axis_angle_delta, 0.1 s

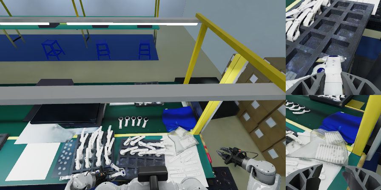R 257 -511 273, 72 39 -57, 49 -87 3, 32. L 164 236 114, 30 -71 -64, -93 -35 -5, 19. Camera -82 51 1178, 71 -3 -71, -3 -100 1

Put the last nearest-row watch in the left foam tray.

right gripper: 3.2
left position: -0.2 5.0 2.8; rotation: 0.79 -0.02 -0.62 8.2; gripper: 0.0
